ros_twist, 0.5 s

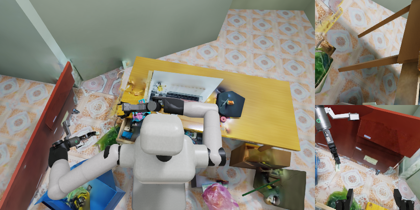R 335 276 783, 10 89 -45, 95 5 31, 69. L 240 501 569, 55 -43 -72, 25 -73 63, 26. Camera -155 39 1829, 45 -1 -89, 1 -100 2

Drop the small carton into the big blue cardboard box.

right_twist: {linear: {x: 0.000, y: 0.000, z: 0.000}, angular: {x: 0.00, y: 0.00, z: 0.00}}
right_gripper: {position: 0.070}
left_twist: {linear: {x: -0.282, y: 0.163, z: -0.175}, angular: {x: 0.43, y: 0.57, z: 0.26}}
left_gripper: {position: 0.021}
